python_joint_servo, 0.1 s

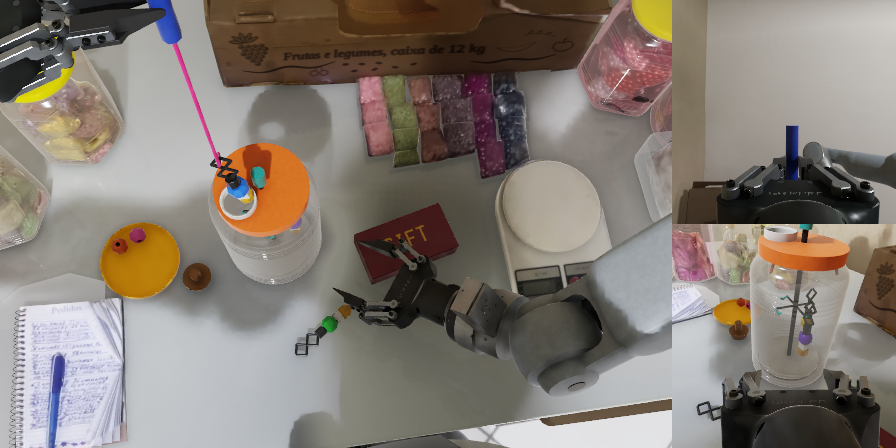R joints 25 48 -121 133 66 15 46, 331 -7 112, 57 63 -52, 78 -63 8, 69. L joints -32 -11 57 -98 -99 12 68, 396 126 609, -3 -99 10, -100 3 1, 14. Camera 100 53 980, 32 -6 -95, -17 -99 0
right.servo_j([0.442, 0.842, -2.114, 2.326, 1.153, 0.266, 0.808])
right.gripper.move(0.069)
left.servo_j([-0.565, -0.200, 0.993, -1.709, -1.723, 0.202, 1.193])
left.gripper.move(0.014)

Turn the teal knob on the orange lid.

right.servo_j([0.398, 0.835, -2.099, 2.308, 1.134, 0.326, 0.812])
right.gripper.move(0.070)
left.gripper.move(0.000)
